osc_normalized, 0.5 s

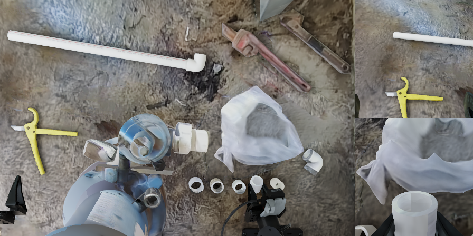R 207 -140 121, 73 15 -66, 10 -99 -12, 35. L 273 511 306, 84 0 -55, 1 -100 2, 98. Camera 497 129 1060, -10 -4 -99, 2 -100 4

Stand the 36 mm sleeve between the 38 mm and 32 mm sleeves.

[-0.115, -0.057, -0.109, -0.142, -0.347, -0.288, 0.41, 0.000, 0.000, 0.000, 0.000, 0.000, 0.000, -1.00]
